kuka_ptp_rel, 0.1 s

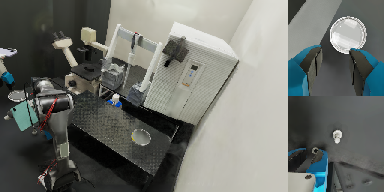R joints 61 95 -70 4 67 36, 174 -14 24, 1 -1 -100, 40 92 0, 26. L joints 22 67 -64 3 69 132, 250 382 97, 27 13 -95, 39 -92 -1, 45. Camera -242 -525 782, 82 19 -54, 38 -88 27

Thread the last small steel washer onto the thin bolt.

R: GRIP(27.1)
L: GRIP(43.9)
